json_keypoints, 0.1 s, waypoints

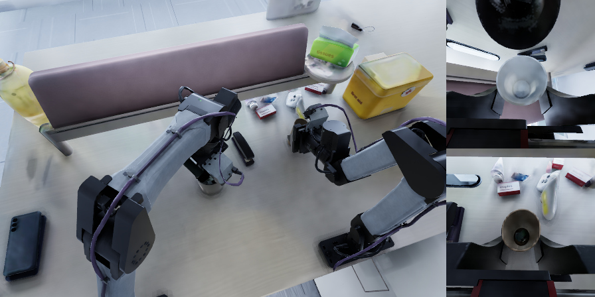R 371 -301 43, 93 3 -38, 3 -100 0, 47. L 359 73 164, 31 20 -93, -54 84 0, 66. Camera -24 80 747, 50 -15 -85, -29 -96 0
{"right": {"points": [259.8, -305.1, 88.3, 369.8, -268.2, 43.1, 371.9, -334.7, 43.1]}, "left": {"points": [321.6, 48.9, 276.0, 335.5, 108.6, 164.3, 382.1, 36.6, 164.5]}}

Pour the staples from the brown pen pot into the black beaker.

{"right": {"points": [259.9, -304.8, 91.5, 370.0, -271.3, 46.2, 371.9, -331.7, 46.2]}, "left": {"points": [321.4, 73.5, 300.3, 335.7, 104.7, 178.6, 385.9, 44.8, 195.3]}}
